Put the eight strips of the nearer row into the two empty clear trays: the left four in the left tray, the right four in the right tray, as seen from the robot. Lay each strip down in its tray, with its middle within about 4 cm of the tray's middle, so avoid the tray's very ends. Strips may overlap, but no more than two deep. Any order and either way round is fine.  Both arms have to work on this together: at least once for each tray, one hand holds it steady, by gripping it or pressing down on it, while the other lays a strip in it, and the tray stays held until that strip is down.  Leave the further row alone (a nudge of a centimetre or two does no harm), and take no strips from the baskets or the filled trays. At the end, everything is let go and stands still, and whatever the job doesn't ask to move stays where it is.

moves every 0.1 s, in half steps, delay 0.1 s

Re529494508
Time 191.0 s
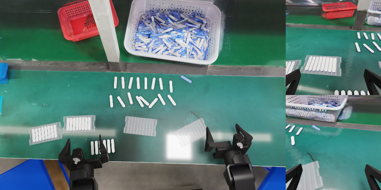C574 R568703285490537592599501511100e594698167 L451699275487535593599504513099e455698154

Re556488516 L501494504
R496500499e576480526 L501494504
R496498499e573478530 L501496502
R492496500e567476534
R489490503e563474540
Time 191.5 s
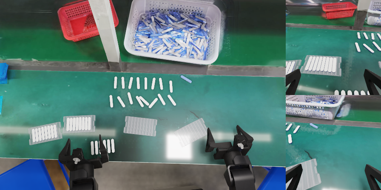C574 R569705284492539592600501509100e606694171 L451699275487535593599504513099e455698154

R493488504e560472543
R493492502e558470544
R491492502e555468547
R491492502e552464551
R491492502e547464552
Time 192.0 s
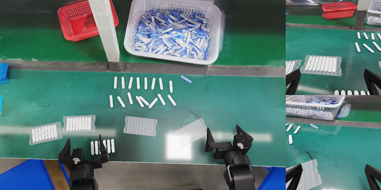C574 R568704284491538592600501509100e620687181 L451699275487535593599504513099e455698154

R493492502e545462553
R494494500e540460554
R494492500
R492494500
R496496499
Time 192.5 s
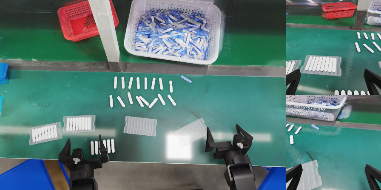C574 R568704285491538592599500510100e627680190 L451699275487535593599504513099e453698154

R494496498
R496496501
R494498500
R496496501
R496498501
R496498501
R496496501
R496496501
R496498501
R494496500
R496498501
R496498501
R496498501
R496498501
R496496501
R496498501
R496498501
R496498501
R496496501
R496496501
R496498501
R496498499
Le470494502
R498498499 Le443486504
L506500502499504504500e421478508
R496498499 Le422476510
R496498499 L510496503501506502500e427474516
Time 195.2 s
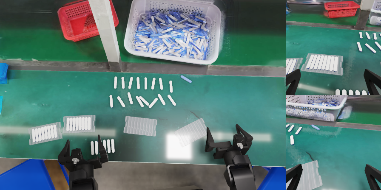C574 R568703285490538592599500510100e628680191 L450700274485536592599503515099e444695156

R496498499 L507492504501506502500e429472521
R496498499 L505492504e430468525
R496498499 L505488506e431466530
L507488504e434464533
L507488504e437462536
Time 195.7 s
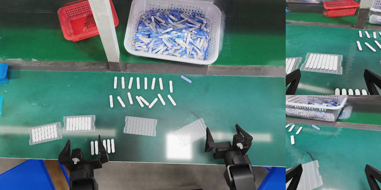C574 R568703284490538592599500511100e628680191 L450700275485536592599502515099e428687161

L510490503e441460539
L507490504e444458542
L508490502e448456543
L506490502e451454546
L508490502e458458542
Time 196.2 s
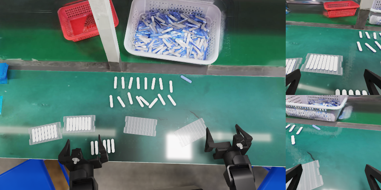C574 R568703284490538592599501511100e628680191 L450700275486536592599502515099e416679169

L506490502
L506492502
L506496500
L504496501
L504496501
L502496501
L504496501
L502496501
L504496501
L504496501
L504496501
L504496501
L504496501
L502496501
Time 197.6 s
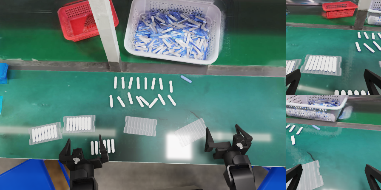C574 R568703284490538592599501511100e628680191 L451700275487535593599503513099e412675173

L500496500
hold
hold
R494498500499486498460 L504500507489492495460
R489494501497470497460 L508502515476486491460
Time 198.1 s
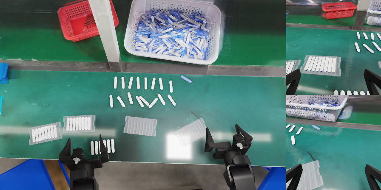C574 R565704284486538591599502515086e629679192 L450701275484540590599503516085e413675177

R492490506498466491460 L532490541476486489460
R491488510501468490460 L553490555479488487466
R471496508497468495460 L560500564477488485481
R469504505496470493466 L546510564476486491494
R485508508496480493485 L530510553483488495500
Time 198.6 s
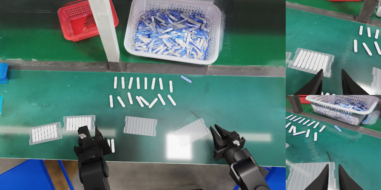C574 R557700284459540582589499545000e635672197 L458700286479562576596498528028e421675195

R485506510498482493500 L532510553485490495500
R471508506498478493500 L537518553477488493500
R473508507495480494500 L540512556481488494500
R469508512495480494500 L543504561483488495500
R461510511496474493500 L539518557475486493500
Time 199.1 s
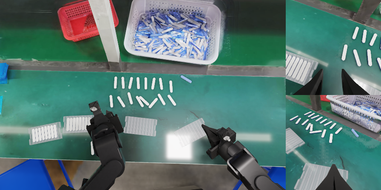C574 R548700285445543571578497562000e635668205 L466700298477574563593497537029e432671213

R467510511498480493500 L533516549481488494500
R461508513497480495500 L532514547479486494500
R439512507495470494500 L531524543469484491500
R429508514495466494500 L529520542468482488500
R432508519495468494500 L524514532470482489500
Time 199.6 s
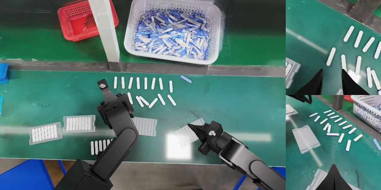C574 R534700286429547553558496581000e630665216 L475703309478587543588498548029e445665227

R438514519496468493500 L509542513481488494500
R439516517494468492500 L503566503492492500500
R443516517494470492500 L509568490492496498500
R447514518496470493500 L515568484490498497500
R452516515496468493500 L512538489495498496500
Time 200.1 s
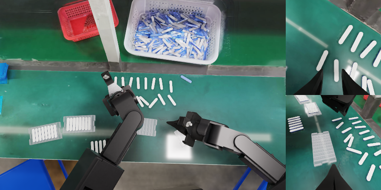C574 R518700287419552527529496596000e619661231 L476711312477590537585501552029e453663232

R457516519496468493500 L509520492495496496500
R465516519494470492500 L509514492
R473518519494470492500 L511514493
R485520516494470492500 L510512495
R494524519497472491500 L510512495
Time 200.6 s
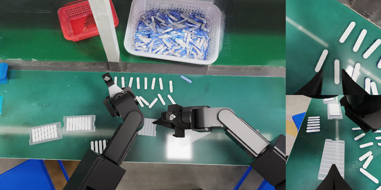C574 R507701287417555497496499600000e606654244 L475712312476590536585501553029e454664232

R499534516498486493500 L511512493
R502544515498500493500 L511512493
R503544503 L512512495
R501540496 L510512495
R498534493 L511512493
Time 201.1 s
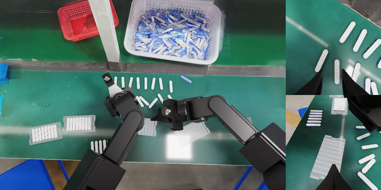C574 R507706291418557492489498599000e598650250 L475712312476590536585501553029e454664232

R498532493 L511510493
R500532494 L511510493
R502532494 L510510495
R500532494 L512510495
R500528494 L510510495
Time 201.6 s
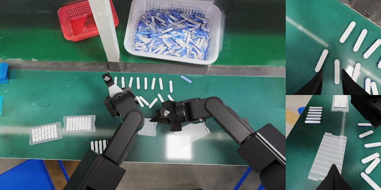C574 R506710290418557492489499599000e596651250 L475712312476590536585501553029e454664232

R500520494 L510510495
R502516494 L510510495
R502516494 L510510495
R502516494 L510510495
R502516494 L510510495
R502516494 L506510493
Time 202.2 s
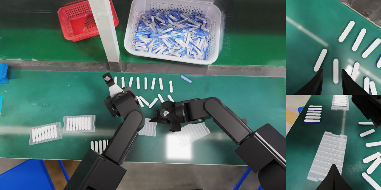C574 R506710290418557492489499599000e595652250 L476712312477591535585501553029e454664232

R502516494 L502508494
R502512494 L501506496
R501506498 L499504498
L499504498
L501504498
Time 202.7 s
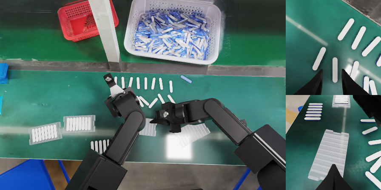C574 R506712290419558491489500599000e595652249 L477713312477591535585501553029e455664232

L499504498
L499504498
L501504498
L501504498
L501504498
L501504498
L501504498
L501504498
L501504498
L501502498
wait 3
L502504501
L504510501
L506514502
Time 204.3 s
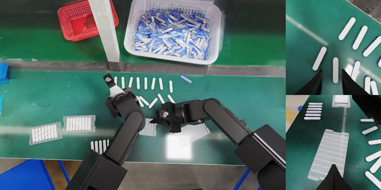C574 R506712290419558491489500599000e595652249 L477714312477591535585501553029e455664232

L506516502
L504514501
L502514501
L500514500
L501514498
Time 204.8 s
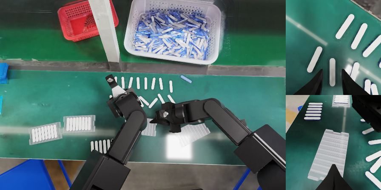C574 R506712290419558491489500599000e595652249 L478717312477591535585501553029e458665232

L500512500
L501510498
L500508500
L498508499
L501510498
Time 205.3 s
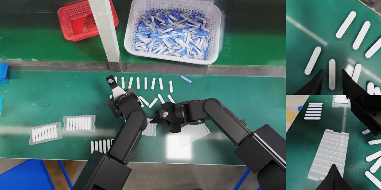C574 R506712290419558491489500599000e595652249 L478719312477591534585501553029e458666231

L501510498
L501510498
L500508500
L500500500
L500500500
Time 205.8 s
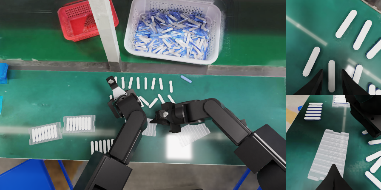C574 R506712290419558491489500599000e595652249 L478720313477591535585501553029e459666231

L500498500
L500496500
L499496502
L499496502502502501479
L499496502502500501479
L498496501502500501490
L498498499500500500505
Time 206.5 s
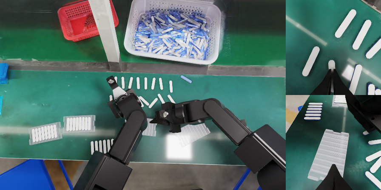C574 R506712290419558491489500599000e595652249 L478720312478591535585500553007e459666231

hold
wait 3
R503516503 L489470507503500503500
R509532505499502502500 L480442513
R509536505 L491426502507514504493
R506532500 L491418489509524505493
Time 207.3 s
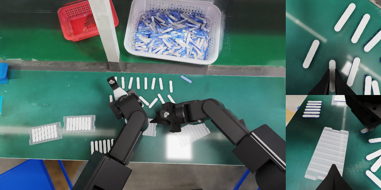C574 R507716291418557492489499599000e593653250 L479716310480593532586500552007e456666231

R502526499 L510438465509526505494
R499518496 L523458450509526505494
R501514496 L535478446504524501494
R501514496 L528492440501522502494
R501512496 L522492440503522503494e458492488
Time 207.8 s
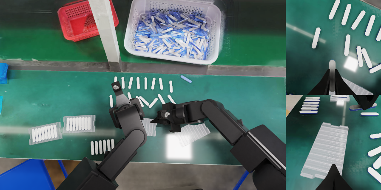C574 R507718291417556492490500599000e592653250 L485707299487592537594500535007e445665227

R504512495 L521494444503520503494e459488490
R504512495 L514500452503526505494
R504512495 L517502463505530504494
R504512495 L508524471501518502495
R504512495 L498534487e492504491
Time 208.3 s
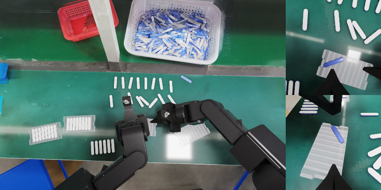C574 R507718291417556492490500599000e592653250 L490708288493591541599500517000e439666224

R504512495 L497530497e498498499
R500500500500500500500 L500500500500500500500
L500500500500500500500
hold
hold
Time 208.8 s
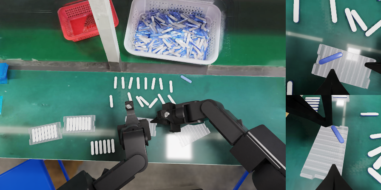C574 R507718291417556492490500599000e592653250 L491712287495592540599499516000e438667223

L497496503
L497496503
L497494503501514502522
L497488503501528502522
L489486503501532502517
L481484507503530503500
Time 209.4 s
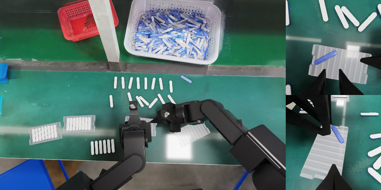C574 R507718291417556492490500599000e592653250 L493712286501592539600499500021e436666222

L486480511504530501500
L488480511504532501500
L484482512503530503500
L481484513503530503500
L483486514503530503500
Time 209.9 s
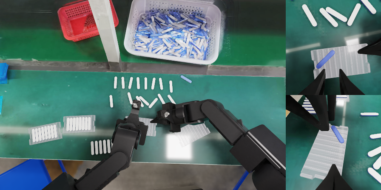C574 R507718291417556492490500599000e592653250 L493709287514592537595498469021e428661221

L480492513503528503500
L475496514503528505500
L473500515501528504500
L472500517501528504500
L472500517502526507500
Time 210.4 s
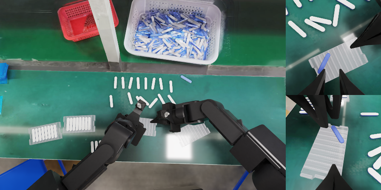C574 R507718291417556492490500599000e592653250 L493708288525591533581498442021e423655222

L473502515500526506500
L475504514501528504500
L472504517503526505500
L471504514501526504500
L473504513501526504500
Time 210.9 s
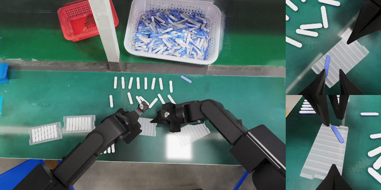C574 R507718291417556492490500599000e592653250 L492709289533591525561500420021e421649224

L475504514500526506500
L478516512500514506500
L483522516
L489524507
L495522503
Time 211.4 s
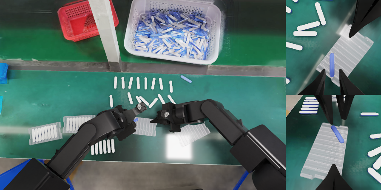C574 R507718291417556492490500599000e592653250 L489711291534591521552500414021e421646226

L501518502
L504520501
L504522499
L503526497
L501522496
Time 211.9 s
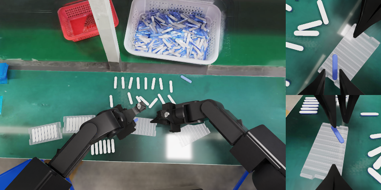C574 R507718291417556492490500599000e592653250 L489713292534591522552501414021e422646227

L499516498
L501510498
L500508500
L501508498
L501508498
L502508499
L501508498
L502508499
L501508498
L501508498
L501508498
L501508498
L501508498
L502506499
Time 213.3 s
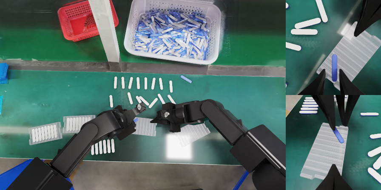C574 R507718291417556492490500599000e592653250 L489715291534592522551501414021e423647227

L502504501
hold
hold
hold
L500506500
L500510500
